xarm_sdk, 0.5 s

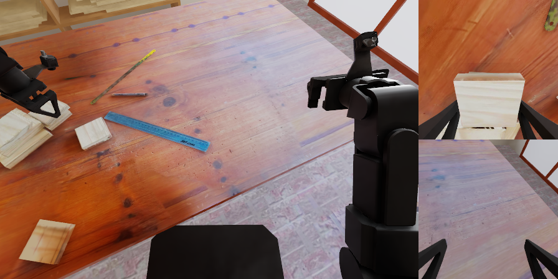R 552 -274 109, 84 -10 -54, -1 -99 16, 100. L 542 467 33, 0 0 -100, -45 -89 0, 68. Base. Camera 216 25 433, 49 0 -87, -1 -100 0
right.set_servo_cartesian([551.6, -274.0, 108.6, 163.2, -56.0, 13.4])
right.set_gripper_position(846)
left.set_servo_cartesian([542.0, 467.2, 32.6, -179.9, -0.1, -27.0])
left.set_gripper_position(579)
base.move(0.0, 0.0, 0.0)

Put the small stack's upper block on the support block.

right.set_servo_cartesian([551.6, -273.9, 108.5, 163.3, -55.9, 13.4])
right.set_gripper_position(844)
left.set_servo_cartesian([539.7, 463.7, 51.6, -179.5, 1.0, -27.9])
left.set_gripper_position(463)
